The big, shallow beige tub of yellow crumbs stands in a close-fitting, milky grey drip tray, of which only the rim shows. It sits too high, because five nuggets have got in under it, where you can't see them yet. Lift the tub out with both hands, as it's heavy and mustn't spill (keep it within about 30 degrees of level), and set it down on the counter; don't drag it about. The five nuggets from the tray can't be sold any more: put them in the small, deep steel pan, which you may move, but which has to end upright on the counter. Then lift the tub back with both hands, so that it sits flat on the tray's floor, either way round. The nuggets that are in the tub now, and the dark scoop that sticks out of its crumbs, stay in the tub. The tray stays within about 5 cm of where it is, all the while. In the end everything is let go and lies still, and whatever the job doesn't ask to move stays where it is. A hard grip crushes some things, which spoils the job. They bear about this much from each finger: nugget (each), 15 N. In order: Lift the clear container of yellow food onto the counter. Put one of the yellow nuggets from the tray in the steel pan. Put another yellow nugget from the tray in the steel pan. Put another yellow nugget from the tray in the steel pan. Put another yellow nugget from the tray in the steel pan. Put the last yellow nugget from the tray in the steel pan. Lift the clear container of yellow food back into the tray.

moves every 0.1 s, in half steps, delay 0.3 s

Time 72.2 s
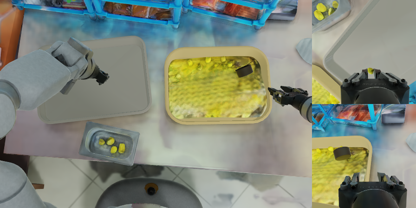C578 R602816330476582552597522511046e629697221 L462811338522596515423508563016e418664280

L503498381487472508500e490480471
L490500378487474510500e490480471
L478500378485476512500e492482473
L470500381486478514500e493484475
L468498395488482514500e493488479
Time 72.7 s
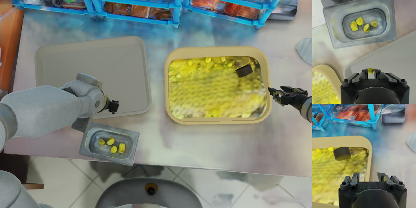C578 R602816330476582552597522511046e629697221 L467809312516598514408510537016e416658272

L470498409488488514500e494490483
L475498435491492509500e494494489
L487498463495496505500e495496493
L494498487e498498496
hold
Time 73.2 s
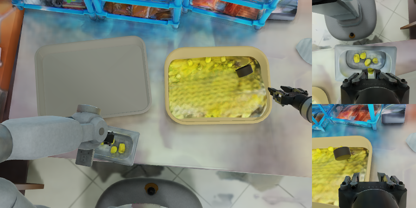C578 R602816330476582552597522511046e629697221 L459809285502600503402502520016e415654267

hold
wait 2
L500512502e504508514
L501542506e510530547
L501576508502498502500e517558583
L500594502e521576596
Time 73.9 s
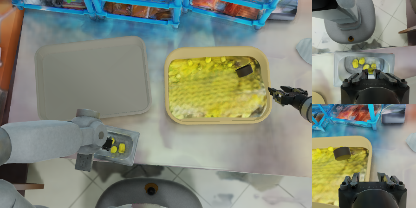C578 R602816330476582552597522511046e629697221 L458809282501600502402500519016e415655268

L501590494e517578587
L501562496498500498500e511556555
L502528500e505524522
L499506506
L501502506
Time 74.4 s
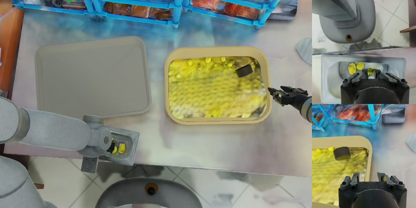C578 R602816330476582552597522511046e629697221 L458827282500600502402500518016e418668284

L501502506
L501500506
L501500504
hold
hold
L500500502500500500524
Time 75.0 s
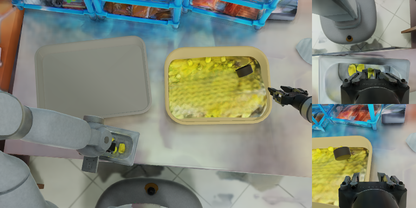C578 R602816330476582552597522511046e629697221 L458829282501600502402500518016e418671287

L500498502500500500524
L500496500500500500518
L500494498500500500505
L499448496e464466456
L499402494e447434414
L506410499500490500500
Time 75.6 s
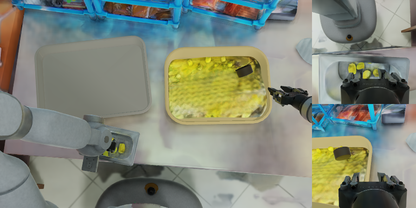C578 R602816330476582552597522511046e629697221 L458829283501600502402500518039e418670285

L504438498496478502500
L504458499494468503500
L509466511494464501500
L512474517494462501500
L517476520494462503500
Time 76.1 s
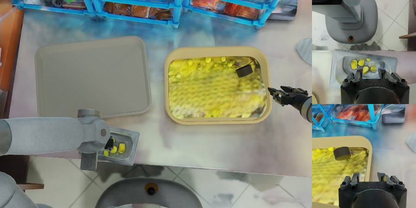C578 R602816330476582552597522511046e629697221 L458812282499600499400499506040e411659272

L519482524494464503500
L523486525494464501500
L523492523494462499500
L523494525494462499500
L523498523494462499500
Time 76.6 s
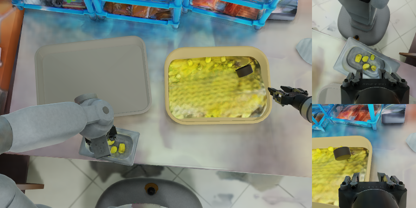C578 R602816330476582552597522511046e629697221 L462806285499600492404496471040e413658271

L525498525494462499500
L523498521492462499500
L523498523494462497500
L523500523494462497500
L525500523494462497500
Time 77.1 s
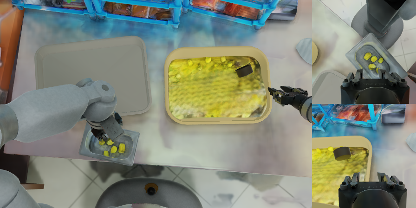C578 R602816330476582552597522511046e629697221 L469805290504599486421494439040e414660274

L525500523493462495500
L525498523493462495500e479520513
L523500523493462495500
L527500523495462493500
L525500523495460493500
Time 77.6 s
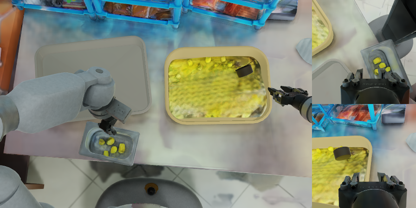C578 R602816330476582552597522511046e629697221 L475804296512598482447491416040e413663278

L525500521495462493500
L525500521497462492500
L525498521497462492500
L524500517495462493500
L524502517497462492500
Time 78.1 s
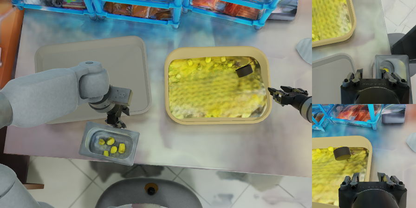C578 R602816330476582552597522511046e629697221 L482805302524596484480489403040e408668280

L524502517497464492500
L526500511497464490500e500498498
L524502513499462490500e505492495
L520504514499464492500
L522504513499464492500
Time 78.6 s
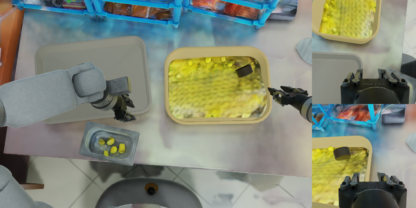C578 R602816330476582552597522511046e629697221 L488805309535593493515487402040e403671280

L526504513499464492500
L528504511501464490500
L526504513501464490500
L525506509501464492500e507506509
L528506511503464492500e514506512
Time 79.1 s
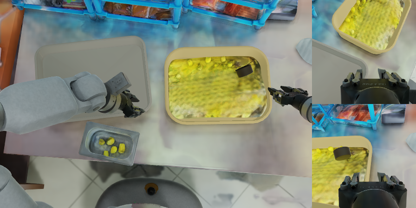C578 R602816330476582552597522511046e629697221 L494805316542590508548485413040e402672281

L527508509503464492500
L525508509501464492500
L525508509503464494500
L526508511505464493500
L527510509503464494500
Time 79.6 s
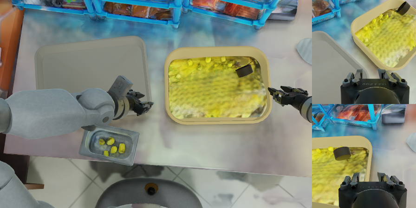C578 R602816330476582552597522511046e629697221 L499807323543587526574483435040e404675284

L526512511503464494500e513552541
L526510511505464493500e512566545
L525512509505464493500
L520506501503480496500
L517504504500490498500e495548521
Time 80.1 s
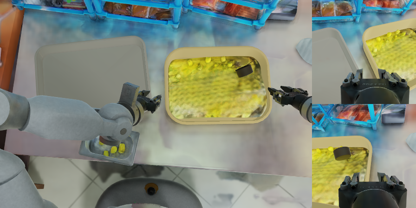C578 R602816330476582552597522511046e629697221 L503809329534583544591481464040e410683292

L514504512502490500500e484558520
L515506510502492498500
L515504508500492498500
L513502510502492498500e496540513
L514502512502494498500e490550513
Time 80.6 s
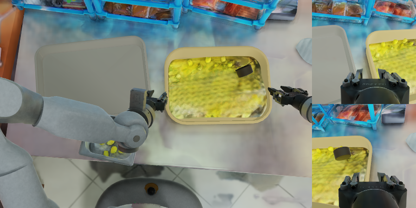C578 R602816330476582552597522511046e629697221 L507811331528581552596481479040e412695299

L511506509500492498500
L509500507
L504500501e496512502
Le492510499
hold
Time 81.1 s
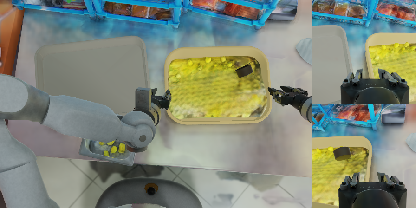C578 R602816330476582552597522511046e629697221 L509812333525580554597480484040e413702302

L502496500
L502498500
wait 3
R495514511 L506516511
R490526519 L511528519
R492528519 L509530521e499540508
R496524517 L506526517500500498500e493542507
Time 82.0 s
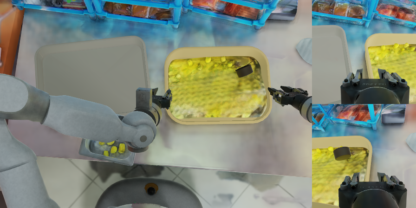C578 R601817331475582552597522511046e629697222 L510812334526580554597480485040e413704302

R498518514 L504520514
R497514510 L506514511
R497512508 L505512509
R499510508 L505512507e498522502
R499508508 L503512508e496522502
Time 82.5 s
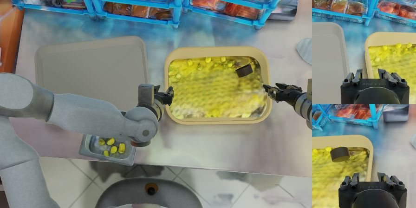C578 R599822335475582551597522511046e628698229 L512818337526580554597479485040e413711304

R499506508 L503510506
R499508508 L503508508
R499506508 L505508505
R501502504 L502504502
hold
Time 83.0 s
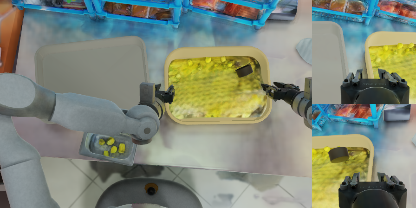C578 R598825336475582551597522511046e628699232 L512821339526580554597479485040e413714304

hold
hold
R502500502500500498460 L502502500498500500461
R502500502500500498460 L502502500498500500461
R500500500500498500465 L502500502500500500473
R498500500500498500485 L502498500500500500488
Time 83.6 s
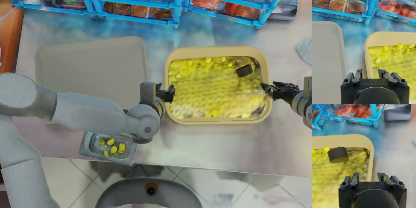C578 R598825337476582551597522511041e628699233 L513822340526580554597479485034e414715304

R496500501500500500488 L502498500500500500488
R498500500500500500488 L502500500500500500488
R496498501500500500488
hold
hold
